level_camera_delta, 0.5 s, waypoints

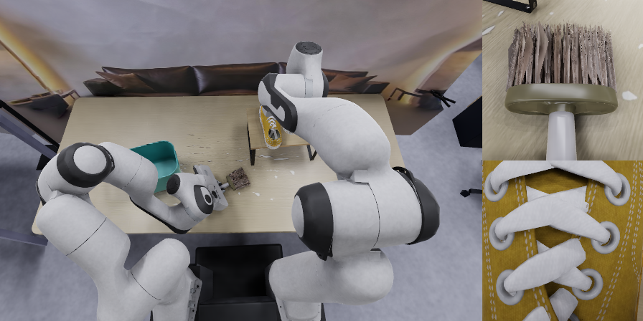R 162 761 558, -4 100 -1, 94 4 35, 69. L -96 1042 378, 49 83 26, 46 0 -89, 17. Camera 1065, -1 90 44, 100 1 0

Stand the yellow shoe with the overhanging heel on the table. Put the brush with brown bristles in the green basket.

R500500500500500500459 L501476497500501500483
